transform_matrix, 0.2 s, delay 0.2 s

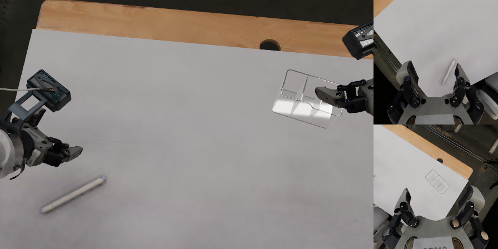R 493 -222 248, 60 38 -71, 53 -85 0, 119. L 378 269 129, 44 -28 -85, -53 -85 0, 93. Camera 168 13 921, 30 3 -95, 10 -100 0
right matrix: 0.594 0.534 0.601 0.493 0.379 -0.845 0.376 -0.222 0.709 0.004 -0.705 0.248; gripper: 0.119
left matrix: 0.722 -0.531 0.443 0.378 -0.453 -0.847 -0.278 0.269 0.523 0.001 -0.852 0.129; gripper: 0.093

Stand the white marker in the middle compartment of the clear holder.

right matrix: 0.519 0.752 0.406 0.513 0.602 -0.659 0.452 -0.210 0.607 0.010 -0.795 0.214; gripper: 0.109
left matrix: 0.700 -0.679 0.220 0.344 -0.648 -0.734 -0.201 0.237 0.298 -0.002 -0.955 0.094; gripper: 0.066
